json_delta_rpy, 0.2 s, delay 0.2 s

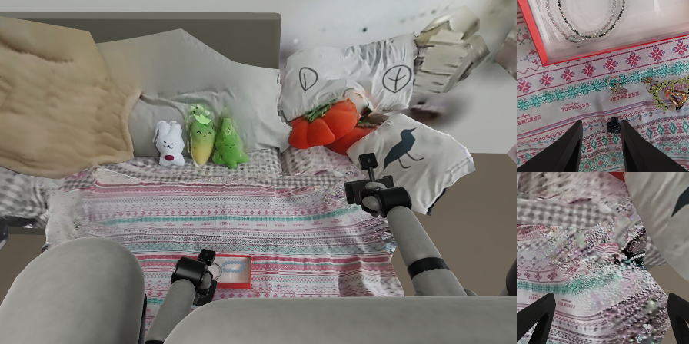R 591 -280 280, 74 -14 -66, 2 -98 22, 89. L 323 224 104, 12 -2 -99, -23 -97 -1, 32. Base. Camera 65 58 901, 69 0 -72, -1 -100 0

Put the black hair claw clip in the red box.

{"left": {"position": {"x": -17.5, "y": -2.3, "z": -10.8}, "rotation": {"roll": 0.8, "pitch": 2.1, "yaw": -3.4}, "grip": 0.37}}
